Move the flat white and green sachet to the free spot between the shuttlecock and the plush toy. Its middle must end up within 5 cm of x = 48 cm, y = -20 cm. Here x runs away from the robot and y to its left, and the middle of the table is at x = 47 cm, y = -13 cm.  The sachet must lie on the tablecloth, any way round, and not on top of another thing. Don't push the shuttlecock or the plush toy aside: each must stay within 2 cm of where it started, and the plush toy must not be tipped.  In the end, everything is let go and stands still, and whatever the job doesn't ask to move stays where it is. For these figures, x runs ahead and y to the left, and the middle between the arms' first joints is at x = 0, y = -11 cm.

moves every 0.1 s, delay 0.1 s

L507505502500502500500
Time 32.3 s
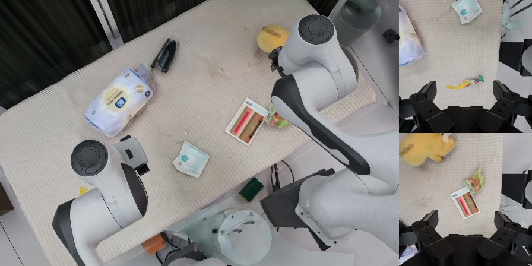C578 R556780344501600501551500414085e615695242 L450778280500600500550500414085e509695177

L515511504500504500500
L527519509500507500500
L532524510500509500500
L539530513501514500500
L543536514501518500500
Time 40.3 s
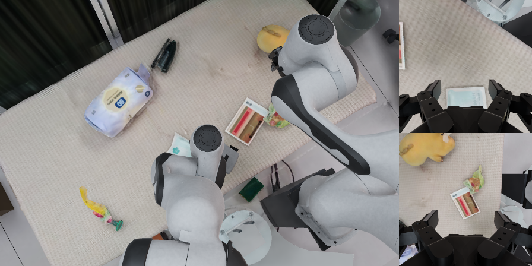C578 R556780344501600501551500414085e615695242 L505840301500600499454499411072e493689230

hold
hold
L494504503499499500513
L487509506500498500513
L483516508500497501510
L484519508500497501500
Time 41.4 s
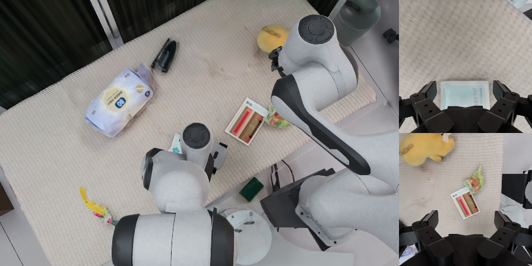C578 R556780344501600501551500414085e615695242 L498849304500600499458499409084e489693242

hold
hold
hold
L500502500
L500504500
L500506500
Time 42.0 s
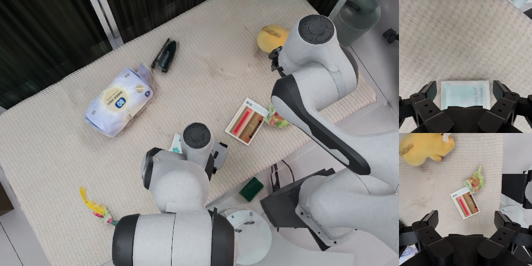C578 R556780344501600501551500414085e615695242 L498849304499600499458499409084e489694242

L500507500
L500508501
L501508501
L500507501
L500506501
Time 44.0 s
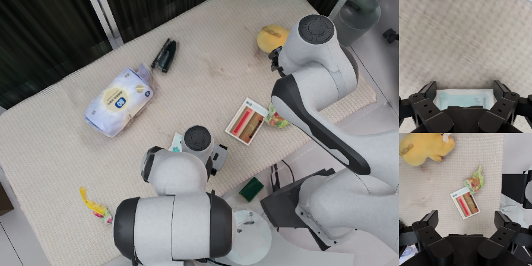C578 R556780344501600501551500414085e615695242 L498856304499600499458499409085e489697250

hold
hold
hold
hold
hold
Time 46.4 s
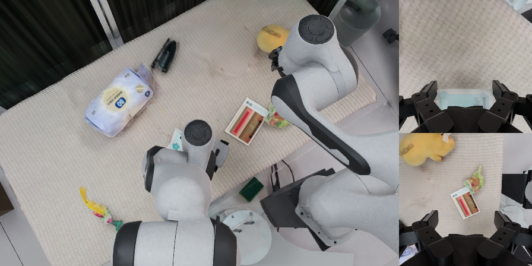C578 R556780344501600501551500414085e615695242 L499843306499600499458499409082e490692238

L502488509
L501496504
hold
hold
L500499502
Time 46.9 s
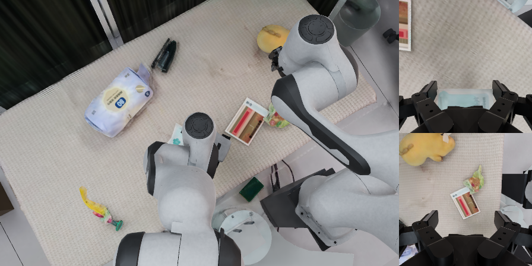C578 R556780344501600501551500414085e615695242 L499839308499600499458499409082e491690234

L500499502
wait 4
L503498512
L506496523
L510495540
L512497548
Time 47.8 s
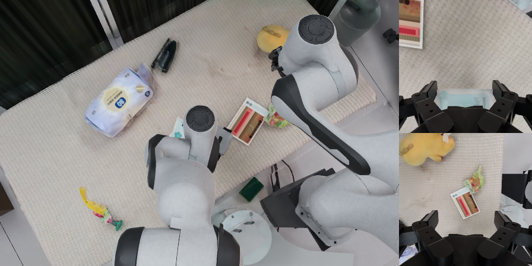C578 R556780344501600501551500414085e615695242 L501837315500600500458500409082e491692237

L514500558
L514502562
L512512555
L510521545500499501490
L505531527
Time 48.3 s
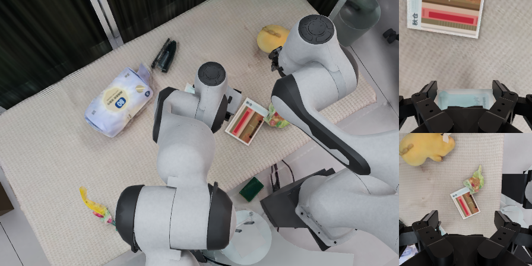C578 R556780344501600501551500414085e615695242 L508840343500600499458499409082e489701256

L502532518
L499525508
L500519504
L499512501
L499509501
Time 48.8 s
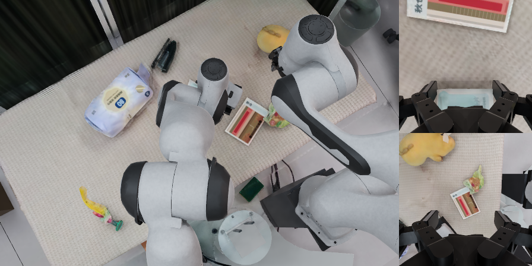C578 R556780344501600501551500414085e615695242 L510853349500600499458499409082e489711267

L498505502
L499503501
hold
hold
hold
hold
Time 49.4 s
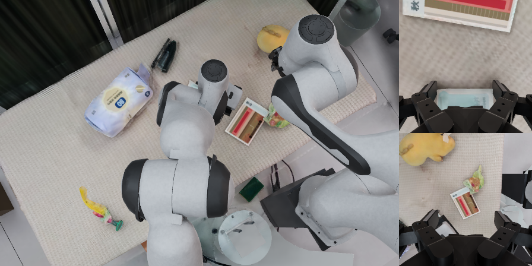C578 R556780344501600501551500414085e615695242 L510855349500600499459499409082e489712268

hold
hold
hold
hold
hold
L500500500500500500514
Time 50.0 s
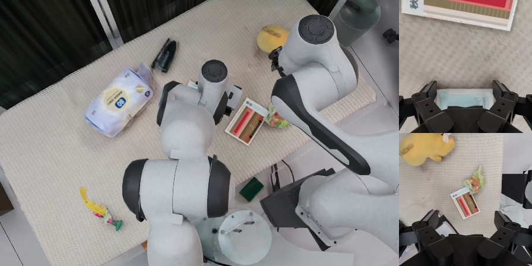C578 R556780344501600501551500414085e615695242 L509855349499600500459499409082e489712269

hold
hold
hold
hold
hold
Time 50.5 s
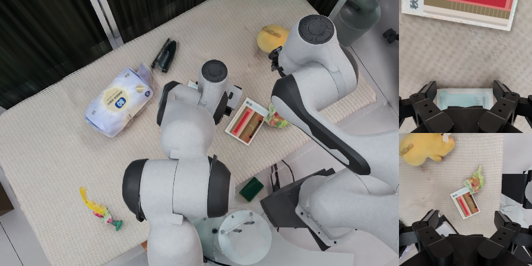C578 R556780344501600501551500414085e615695242 L509855349499600500459499409085e489712268

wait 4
L502493499
L505487498
L506473497
L506464496
L504456496
L503453496
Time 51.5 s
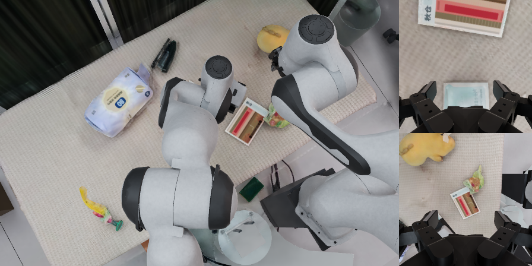C578 R556780344501600501551500414085e615695242 L511844349499600500459500409085e490707262

L502458497
L501463498
L501473498
L501477498
L501487498
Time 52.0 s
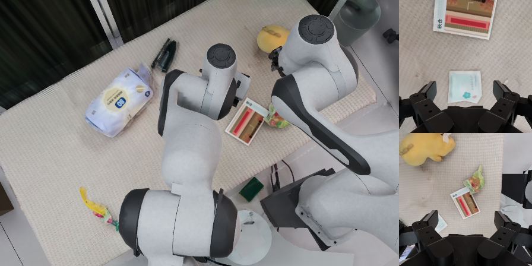C578 R556780344501600501551500414085e615695242 L512825348499600500459500409085e491699252

L501496499
L501501499
hold
hold
hold
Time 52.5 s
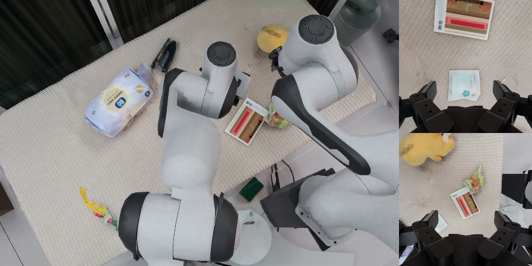C578 R556780344501600501551500414085e615695242 L512823348499600500459499409085e491698250

hold
hold
hold
hold
hold
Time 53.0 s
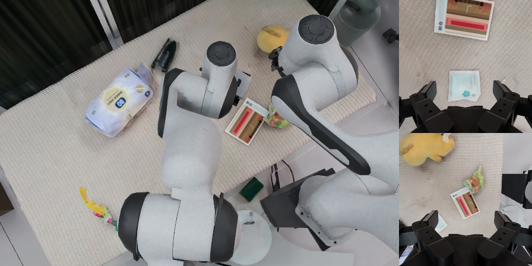C578 R556780344501600501551500414085e615695242 L512822348499600500459499409085e491698250

hold
hold
hold
hold
hold
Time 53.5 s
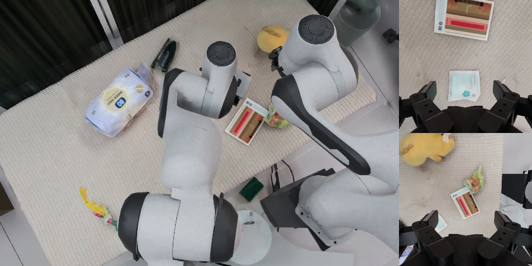C578 R556780344501600501551500414085e615695242 L512822348499600500459499409085e491698250

hold
hold
hold
hold
hold
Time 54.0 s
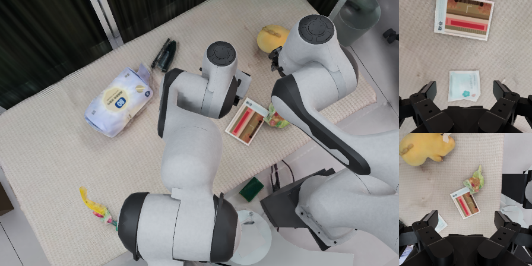C578 R556780344501600501551500414085e615695242 L512822348499600500459499409085e491698250

done
